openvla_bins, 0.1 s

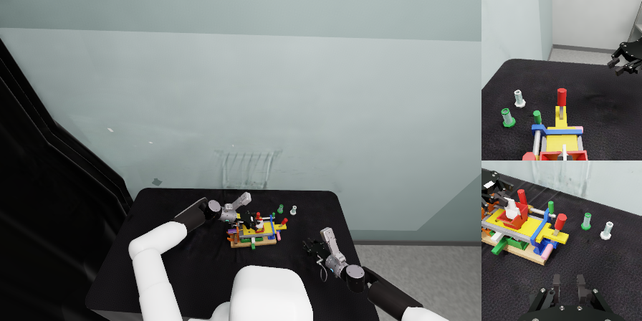R 301 370 1077, -43 -23 87, 88 -32 35, 21. L 82 299 1161, 85 30 44, 12 70 -71, 4. Camera 1197, 3 -70 -71

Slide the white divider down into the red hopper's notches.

128 128 128 128 128 128 78 128 128 128 128 128 128 0
